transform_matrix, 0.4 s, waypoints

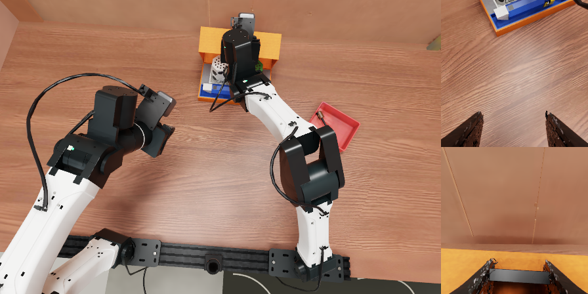R 601 -31 186, 95 0 -33, 0 -100 1, 36. L 297 142 218, 55 -31 -77, -49 -87 0, 45. Camera 56 -8 814, 32 2 -95, 7 -100 1
right matrix: 0.327 -0.001 0.945 0.601 0.007 -1.000 -0.004 -0.031 0.945 0.008 -0.327 0.186; gripper: 0.036
left matrix: 0.675 -0.490 0.552 0.297 -0.379 -0.872 -0.311 0.142 0.634 0.001 -0.774 0.218; gripper: 0.045

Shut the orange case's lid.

right matrix: 0.293 -0.008 0.956 0.531 -0.027 -1.000 0.000 -0.023 0.956 -0.026 -0.293 0.182; gripper: 0.033
left matrix: 0.675 -0.490 0.552 0.296 -0.379 -0.872 -0.311 0.142 0.634 0.001 -0.774 0.218; gripper: 0.046
